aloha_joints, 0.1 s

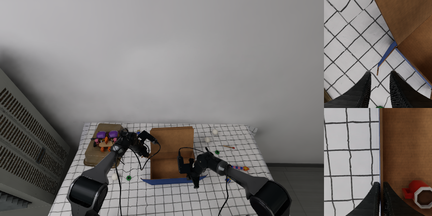R joints 35 93 -53 13 48 -68, 222 -95 87, -2 21 -98, 100 7 -1, 3. L joints -16 95 -69 -10 53 28, 344 163 145, 21 -16 -96, -63 -77 -1, 21. Camera -67 48 936, 69 1 -73, 1 -100 0
[-0.288, 1.655, -1.207, -0.182, 0.929, 0.483, 0.21, 0.612, 1.618, -0.929, 0.227, 0.845, -1.183, 0.03]

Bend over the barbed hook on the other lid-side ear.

[-0.264, 1.691, -1.192, -0.200, 0.939, 0.578, 0.22, 0.613, 1.634, -0.904, 0.230, 0.812, -1.189, 0.00]
